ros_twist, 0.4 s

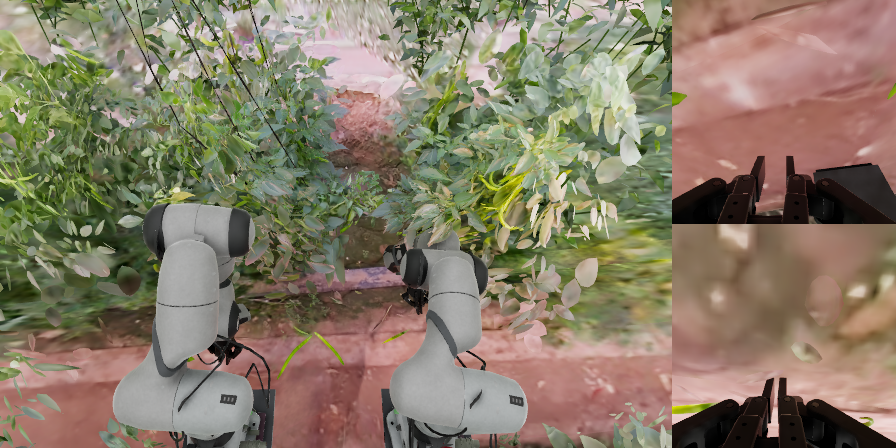R 426 -377 15, -63 -14 -76, 20 -98 1, 7. L 210 337 145, -40 9 -91, -22 -98 0, 23. Camera -126 -11 1509, 54 -2 -84, -1 -100 2

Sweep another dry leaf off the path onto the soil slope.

right_twist: {linear: {x: 0.028, y: 0.005, z: -0.010}, angular: {x: 0.07, y: -0.08, z: 0.01}}
right_gripper: {position: 0.008}
left_twist: {linear: {x: 0.000, y: 0.000, z: 0.000}, angular: {x: 0.00, y: 0.00, z: 0.00}}
left_gripper: {position: 0.022}
